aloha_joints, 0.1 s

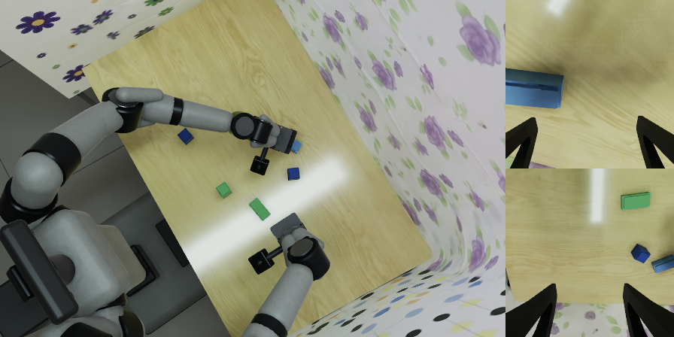R joints -104 44 -110 -84 -31 -50 -30, 386 -207 290, 4 0 -100, 3 100 0, 54. L joints -43 16 -60 -69 -57 -8 -70, 514 54 69, 15 13 -98, -58 82 2, 81. Camera 321 -143 1512, 6 10 -99, 82 -57 0
[-0.746, 0.273, -1.045, -1.205, -0.987, -0.135, -1.218, 0.90, -1.821, 0.759, -1.917, -1.469, -0.533, -0.867, -0.527, 0.60]

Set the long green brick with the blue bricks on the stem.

[-0.759, 0.202, -1.075, -1.153, -1.110, -0.138, -1.172, 0.91, -1.841, 0.774, -1.920, -1.376, -0.384, -0.912, -0.610, 0.62]
